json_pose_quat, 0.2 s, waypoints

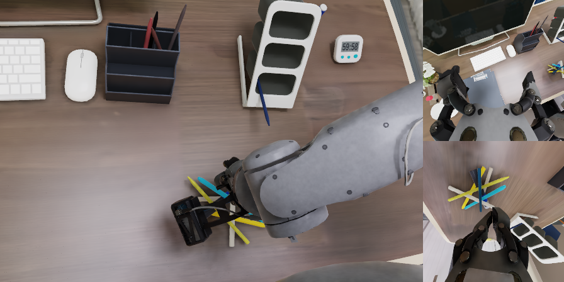R 276 -22 106, 20 -2 -98, 92 34 19, 0. L 357 450 368, 77 -29 -57, -37 -93 -3, 121. Camera 155 185 802, 27 -24 -93, -12 -97 22
{"right": {"position": [0.276, -0.022, 0.106], "rotation": [0.089, 0.572, 0.814, 0.052], "gripper": 0.000}, "left": {"position": [0.357, 0.450, 0.368], "rotation": [0.073, 0.870, -0.176, 0.455], "gripper": 0.121}}

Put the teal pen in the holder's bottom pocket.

{"right": {"position": [0.276, -0.024, 0.106], "rotation": [0.090, 0.571, 0.815, 0.051]}}
